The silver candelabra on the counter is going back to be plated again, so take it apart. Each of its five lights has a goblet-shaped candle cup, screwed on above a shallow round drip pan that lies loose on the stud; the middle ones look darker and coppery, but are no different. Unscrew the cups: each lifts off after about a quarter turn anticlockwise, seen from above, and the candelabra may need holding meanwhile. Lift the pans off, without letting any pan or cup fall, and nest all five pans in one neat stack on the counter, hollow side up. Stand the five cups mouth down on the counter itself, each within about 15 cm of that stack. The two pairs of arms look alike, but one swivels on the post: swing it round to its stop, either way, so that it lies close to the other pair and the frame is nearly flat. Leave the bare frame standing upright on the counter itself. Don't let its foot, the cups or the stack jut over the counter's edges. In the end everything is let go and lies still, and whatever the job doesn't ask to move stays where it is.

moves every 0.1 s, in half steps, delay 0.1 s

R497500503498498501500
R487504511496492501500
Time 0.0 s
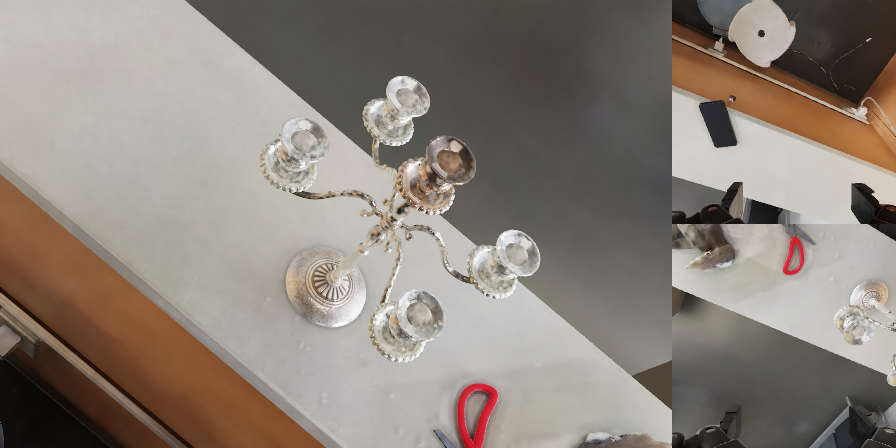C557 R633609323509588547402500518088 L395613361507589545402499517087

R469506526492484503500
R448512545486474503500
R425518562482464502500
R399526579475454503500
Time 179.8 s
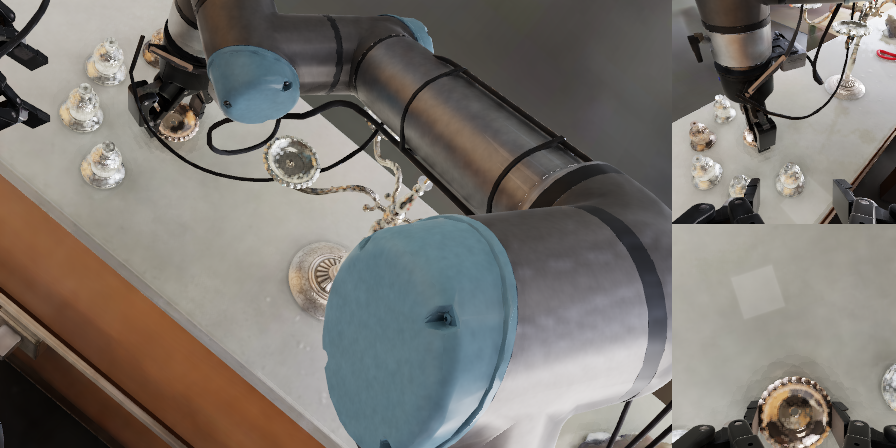C557 R524710388500600500420500440061 L488674364569571513519500402062

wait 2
R499510498
R499516498
R499522498
R499528498
R499526498
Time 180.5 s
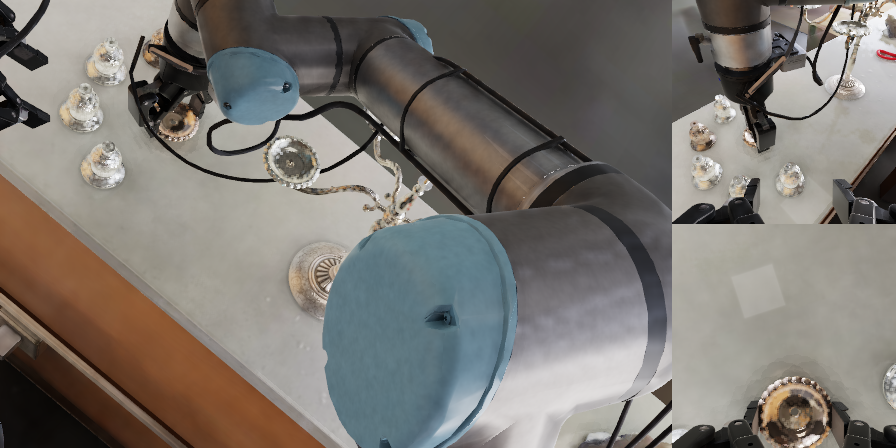C557 R524710388500600500420500440061 L488674364569571513519500402062

R499520498500500500518
R499514498500500500518
R499510498500500500518
R499506496499500498518
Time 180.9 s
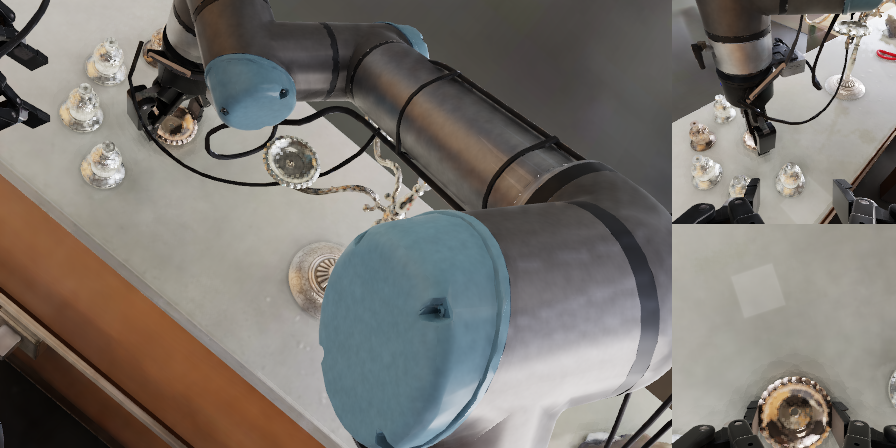C557 R524712388500600500420500440061 L488674364569571513519500402062

R501494496499500498518
R501480496
R501468497
R500456500
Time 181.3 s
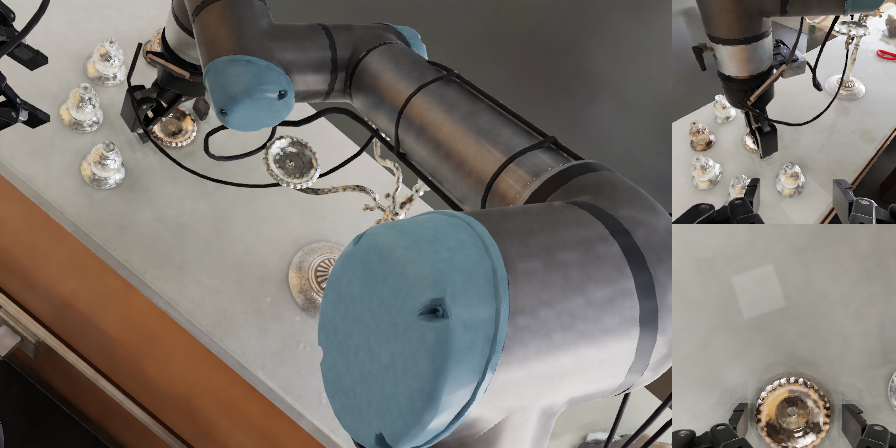C557 R524712387501600500420500440078 L488674364569571513519500402062

R499460503
R499470503
R501480502
R501488502
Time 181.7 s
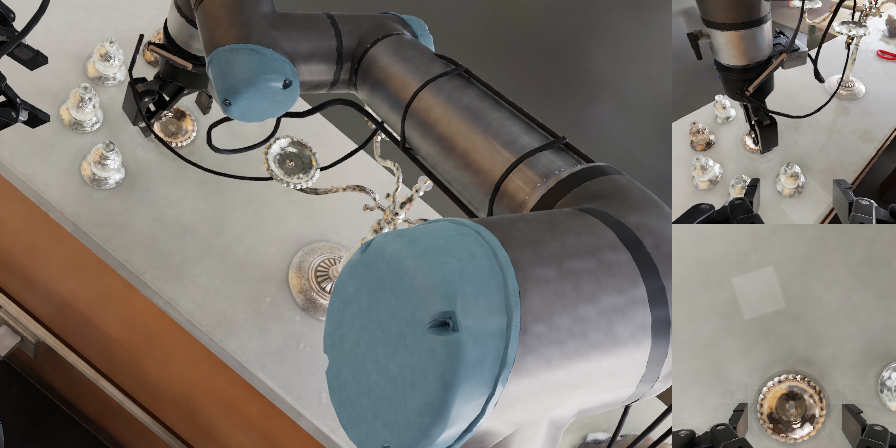C557 R524708387501600500420500440078 L488674364569571513519500402062

R501492502
R501496502
hold
hold
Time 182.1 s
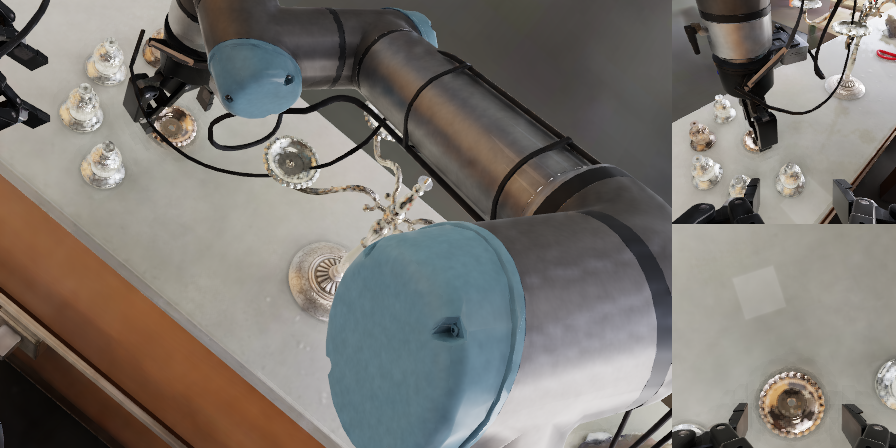C557 R524707388501600500420501440078 L488674364569571513519500402062

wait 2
R506484493
R526436478
R552370449
R583304412
R573330420
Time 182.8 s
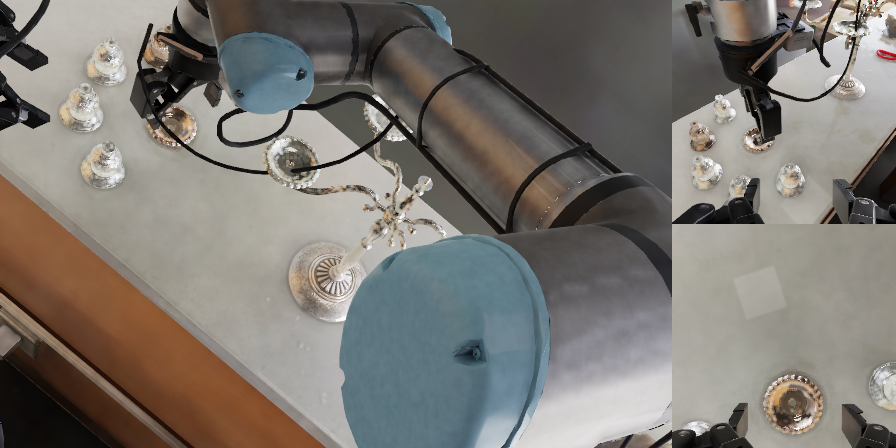C557 R526700385501600500420501440078 L488674364569571513519500402062

R589300389
R599290362
R581334383
R583334365
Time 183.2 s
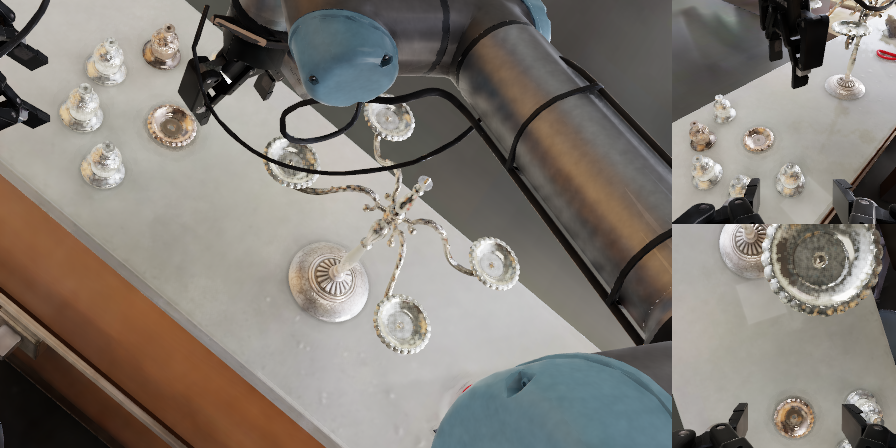C557 R538672371501600500420501440078 L488674364569571513519500402062

R576354366
R563382381
R546418411
R528452443
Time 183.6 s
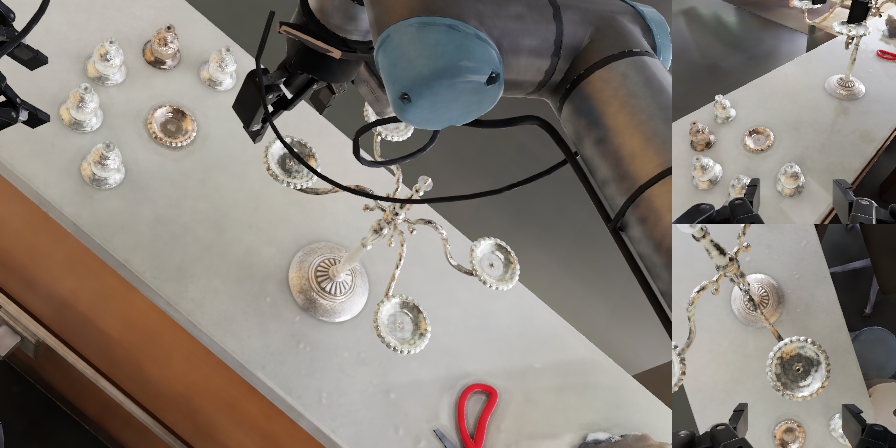C557 R546657358501600501420501440078 L488674364569571513519500402062

R516476469
R507490485
R504498492
R502500495
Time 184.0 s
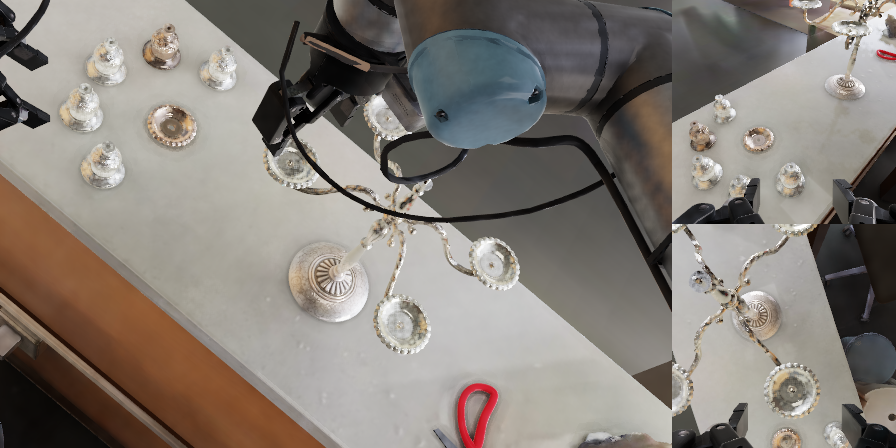C557 R548652353501600500420501440078 L488674364569571513519500402062

hold
hold
hold
hold
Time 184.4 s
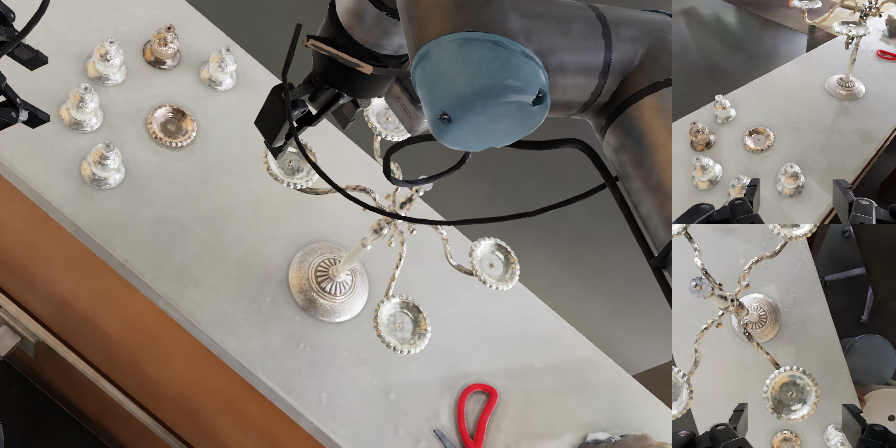C557 R549652353501600500420501440078 L488674364569571513519500402062

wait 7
R498510501
R498520501
R498530501
R499540498
R499544498
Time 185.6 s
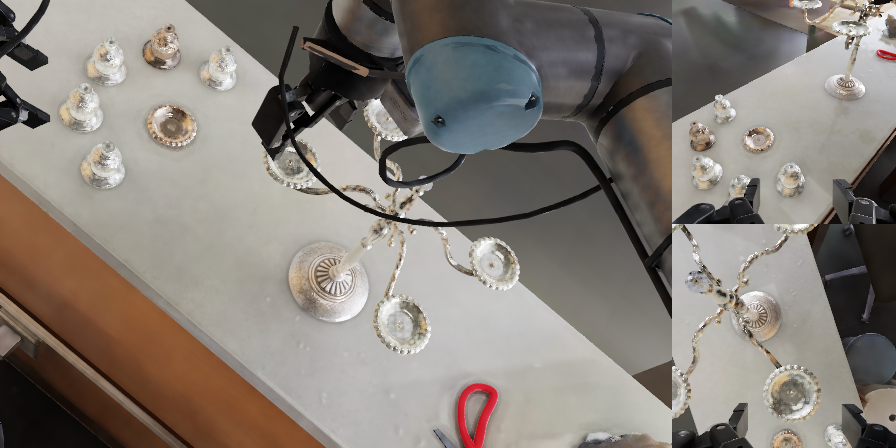C557 R548654353501600500420501440078 L488674364569571513519500402062

R499546498
R499546496
R499546496
R499546496
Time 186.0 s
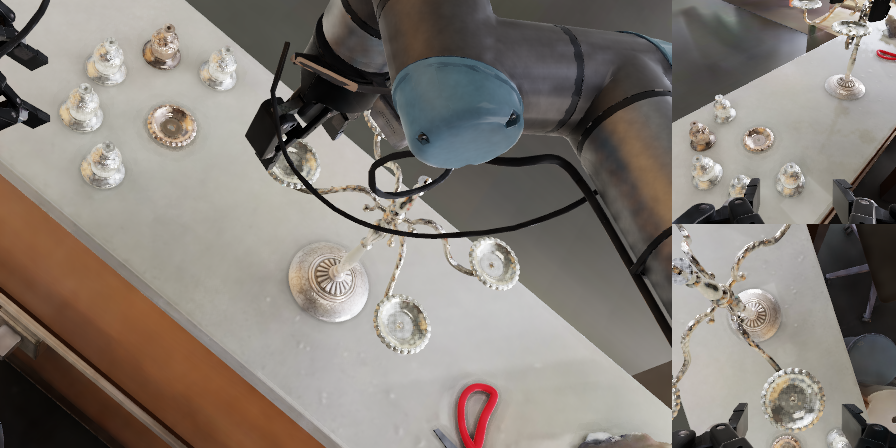C557 R548659353501600500420501440078 L488674364569571513519500402062

R501546497
R501538497
R501528497
R501518497498498501460
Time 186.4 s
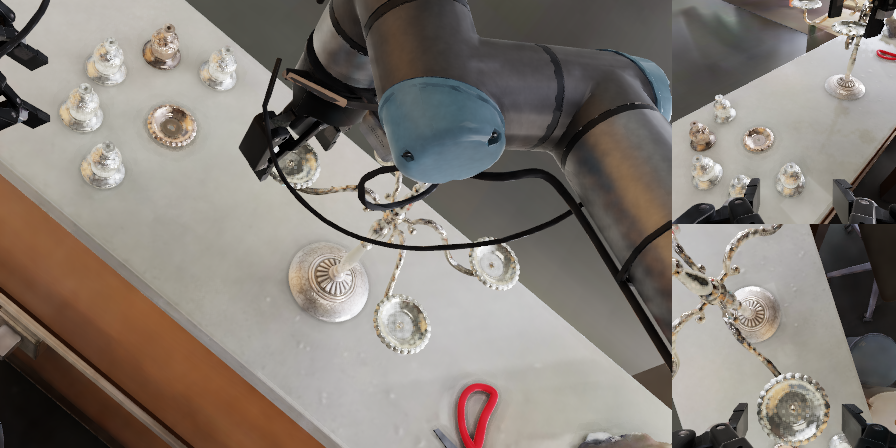C557 R548664353501600500420501440078 L488674364569571513519500402062

R501512497498498501460
R501508497498498501460
R501504497
R502502499500500500460
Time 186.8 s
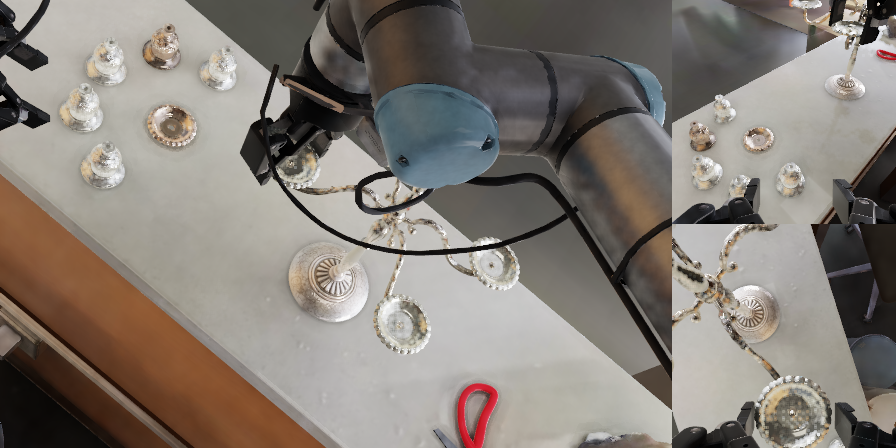C557 R548666353500600500420500440065 L488674364569571513519500402062

R502500499500500500460
R502500499500500500460
R501500497500500500460
hold
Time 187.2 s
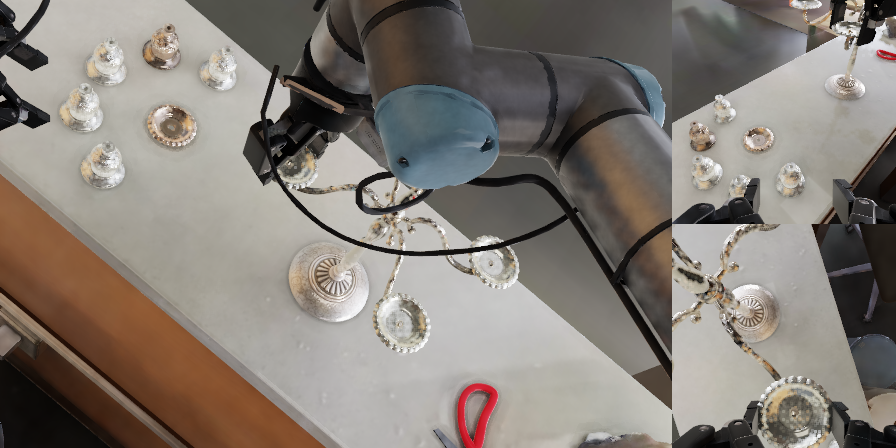C557 R548666353500600500420500440061 L488674364569571513519500402062

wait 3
R501488497
R501476497
R499464498
R501454502
R499448503
R499446503
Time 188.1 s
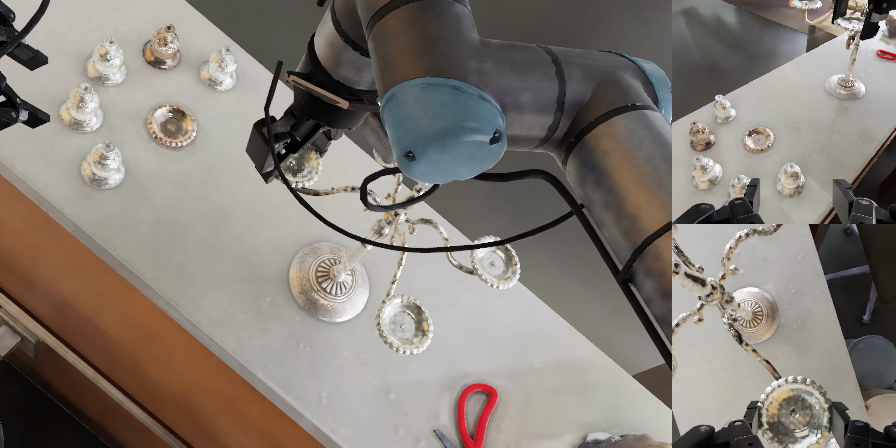C557 R548664352500600499420500440061 L488674364569571513519500402062

R499444503
R501444502
R501444502
R500444500
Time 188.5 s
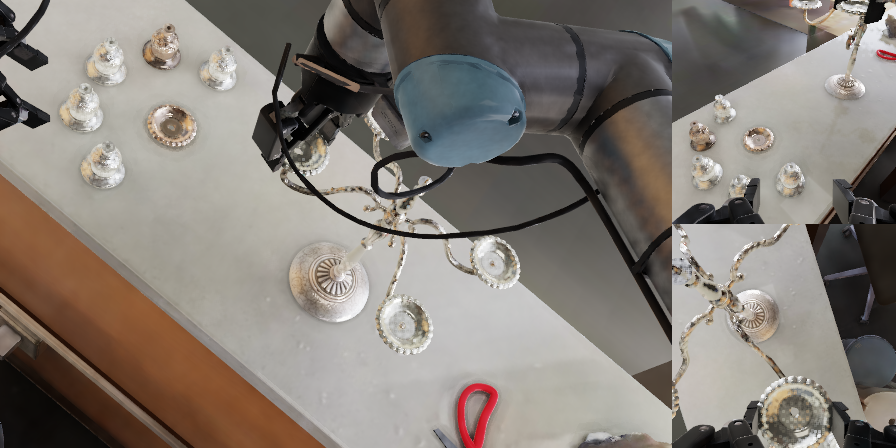C557 R548657353500600499420500440061 L488674364569571513519500402062

R500444500
R500444500
R500456500
R501466502
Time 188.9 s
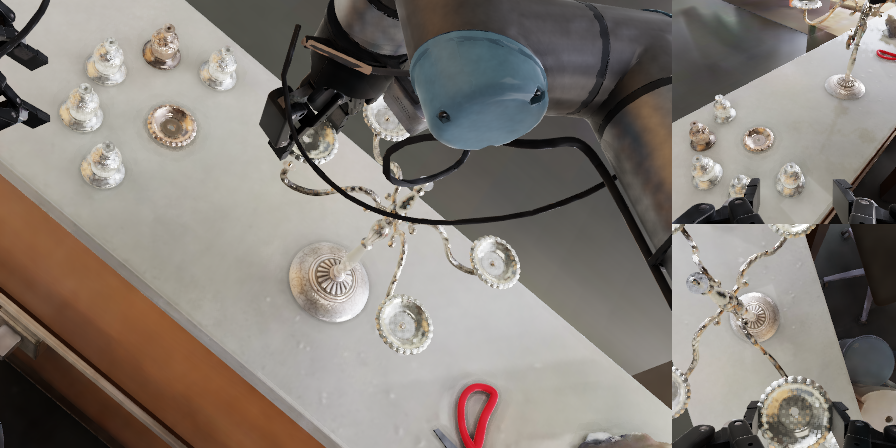C557 R548652353500600499420500440061 L488674364569571513519500402062

R501478502
R501484502
R501490502
R498490501
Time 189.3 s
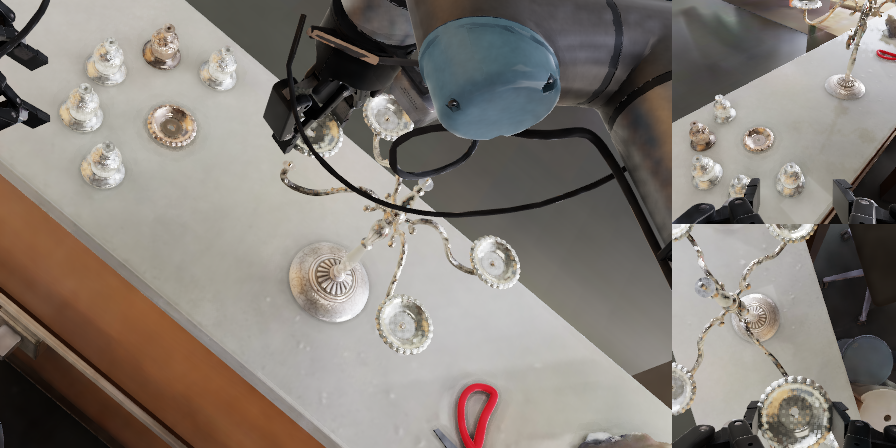C557 R548650353500600499420500440061 L488674364569571513519500402062

R498492501
R500494500
hold
hold
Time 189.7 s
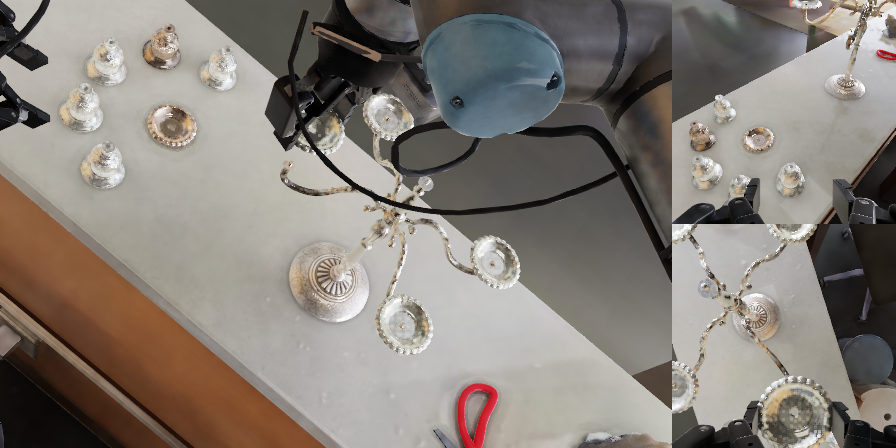C557 R548649353500600500420500440061 L488674364569571513519500402062

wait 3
R492514514
R477546547
R451598594
R423658639
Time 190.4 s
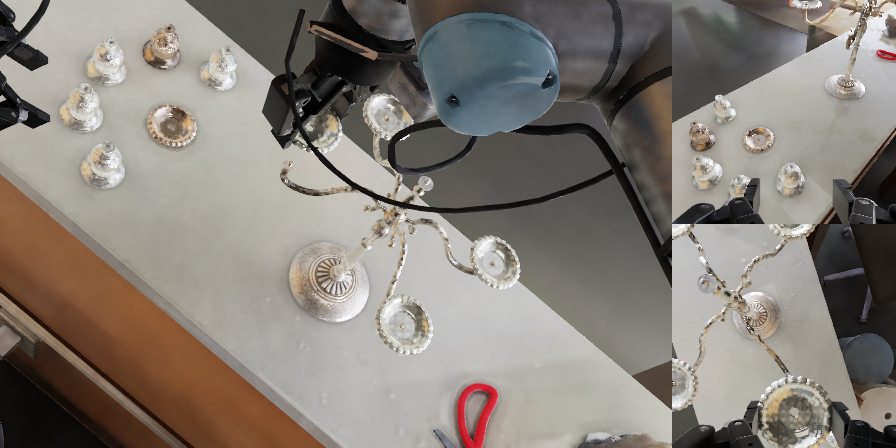C557 R547650355500600500420500440061 L488674364569571513519500402062

R399716667
R415684635
R406714634
R405730620
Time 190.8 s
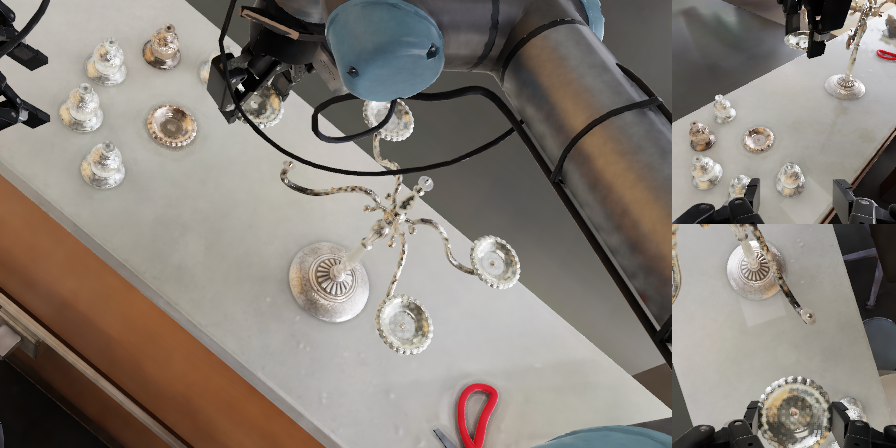C557 R537671372500600500420500440061 L488674364569571513519500402062

R424684590
R428684577
R443648555
R461606538
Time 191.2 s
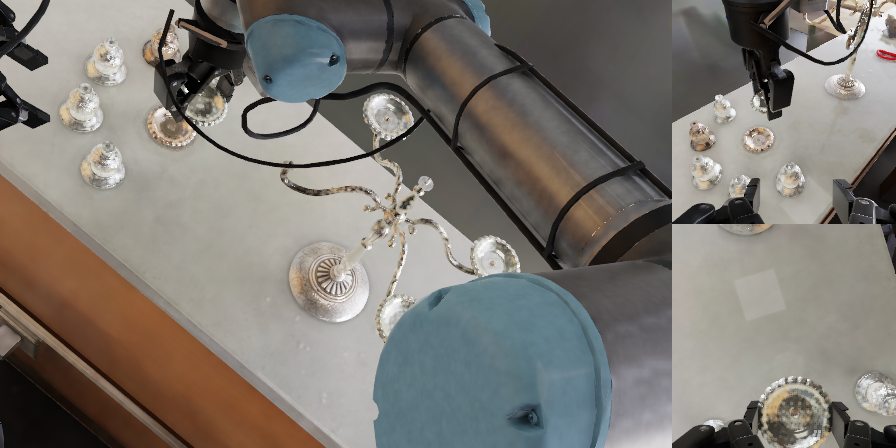C557 R528694384500600500420500440061 L488674364569571513519500402062

R476570522
R487540511
R494522507
R497512503
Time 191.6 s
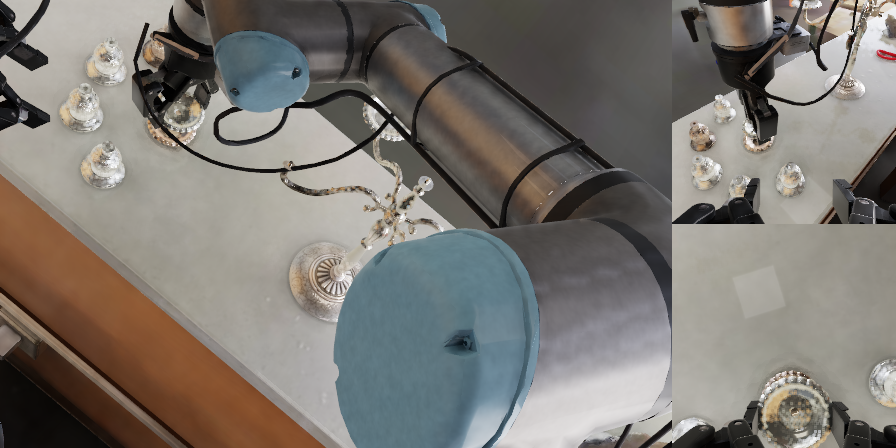C557 R524704387500600500420500440061 L488674364569571513519500402062

R499506503
hold
hold
hold
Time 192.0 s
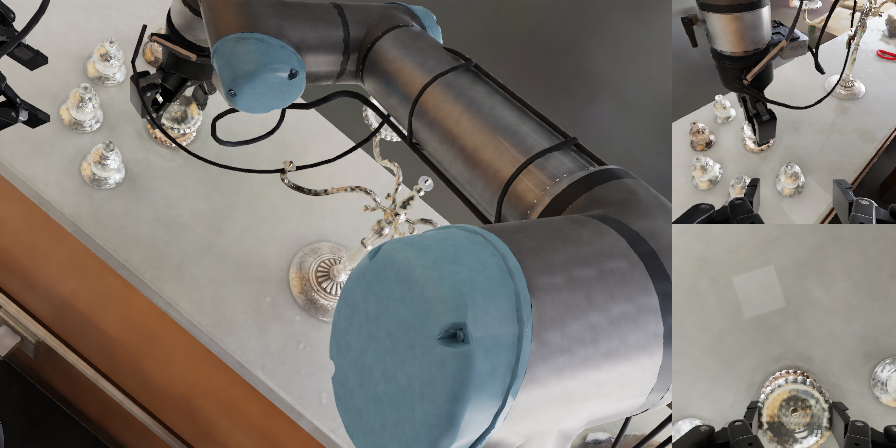C557 R524705388500600500420500440061 L488674364569571513519500402062

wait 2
R502506499
R502514499
R500516500
R501520497
R501522497
R501522497
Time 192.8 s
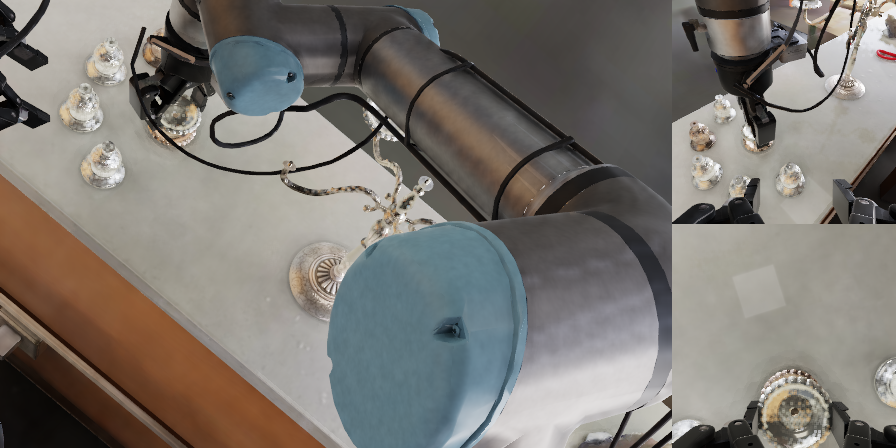C557 R524706388500600500420500440061 L488674364569571513519500402062

R501520497
R501518497
R501518497
R501516497
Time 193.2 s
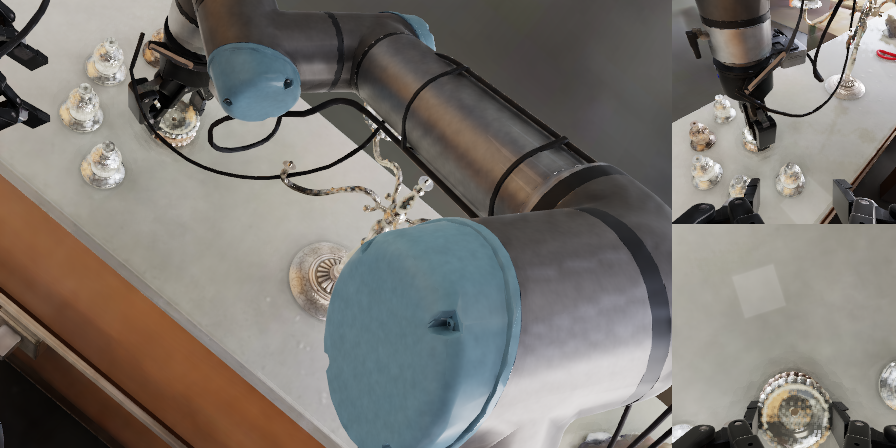C557 R524709388500600500420500440061 L488674364569571513519500402062

R501516497
R501516497
R501512497500500500517
R501508497500500500517
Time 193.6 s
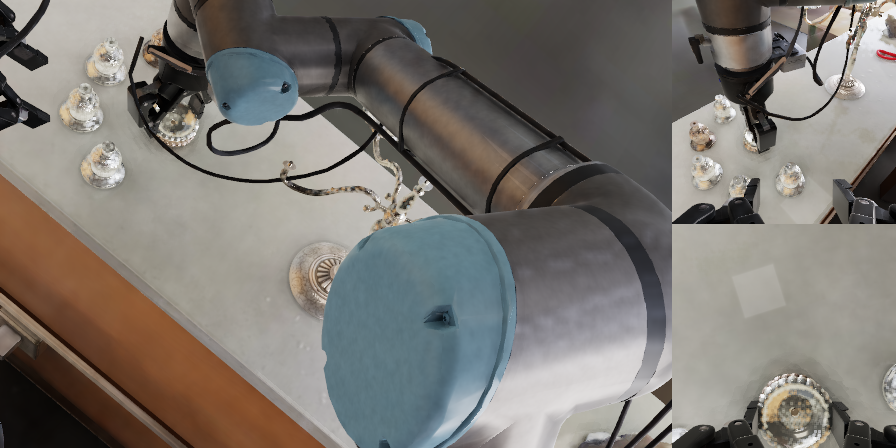C557 R524710388500600500420500440061 L488674364569571513519500402062

R501504497500500500517
R501502497500500500517
R501490497500500500517
R500478500
